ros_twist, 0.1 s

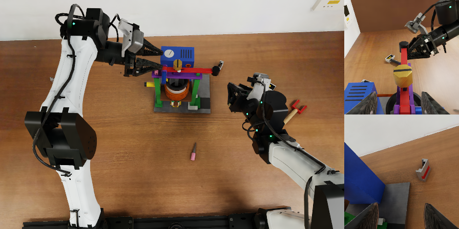R 415 -192 154, 90 23 -36, 8 -92 -40, 42. L 441 53 275, -4 -97 -22, -100 5 -4, 45. Camera 70 30 787, 37 -2 -93, -3 -100 1

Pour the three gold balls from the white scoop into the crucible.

right_twist: {linear: {x: 0.010, y: -0.075, z: -0.105}, angular: {x: -0.09, y: 0.50, z: -0.55}}
right_gripper: {position: 0.043}
left_twist: {linear: {x: 0.000, y: 0.000, z: 0.000}, angular: {x: 0.00, y: 0.00, z: 0.00}}
left_gripper: {position: 0.045}
